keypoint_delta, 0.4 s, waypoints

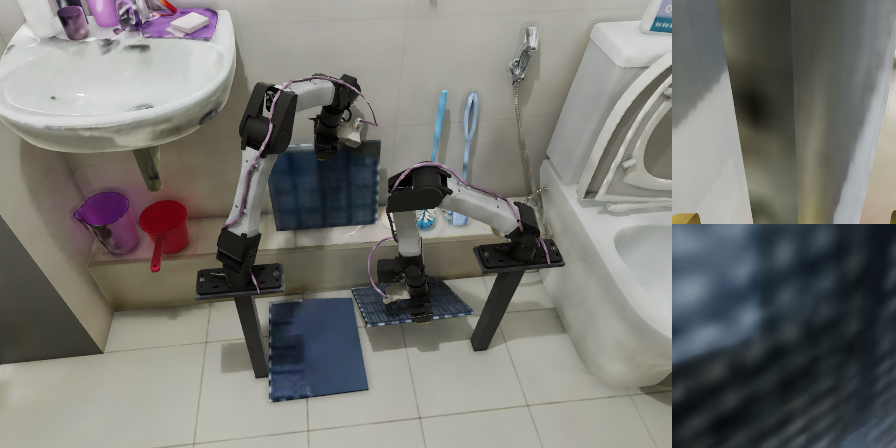R 249 1229 789, 20 98 -1, -7 2 100, 84. L -39 881 1100, -18 93 31, 7 33 -94, 55. Camera 1212, 0 74 67, 100 0 0

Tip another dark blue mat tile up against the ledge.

R504416637457507532458503473 L517502393504502497502497507
